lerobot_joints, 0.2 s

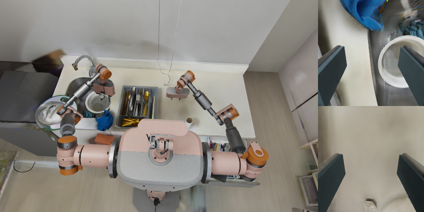R joints 157 -91 -137 -73 38 109 48, 525 -97 147, 26 1 -97, 0 -100 -1, 51. L joints -134 -64 136 -90 -52 114 144, 496 404 130, -17 6 -98, 14 99 4, 51. Camera -189 10 1293, 49 1 -87, 5 -100 2
{"right_j1.pos": 157.0, "right_j2.pos": -90.5, "right_j3.pos": -136.9, "right_j4.pos": -73.0, "right_j5.pos": 37.9, "right_j6.pos": 109.3, "right_j7.pos": 48.1, "right_grip.pos": 65, "left_j1.pos": -134.0, "left_j2.pos": -64.1, "left_j3.pos": 136.2, "left_j4.pos": -89.6, "left_j5.pos": -52.2, "left_j6.pos": 114.1, "left_j7.pos": 144.4, "left_grip.pos": 65}

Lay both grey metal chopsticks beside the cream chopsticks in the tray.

{"right_j1.pos": 156.3, "right_j2.pos": -90.2, "right_j3.pos": -135.8, "right_j4.pos": -73.7, "right_j5.pos": 36.7, "right_j6.pos": 109.6, "right_j7.pos": 47.3, "right_grip.pos": 63, "left_j1.pos": -134.0, "left_j2.pos": -64.1, "left_j3.pos": 136.2, "left_j4.pos": -89.6, "left_j5.pos": -52.2, "left_j6.pos": 114.1, "left_j7.pos": 144.4, "left_grip.pos": 65}
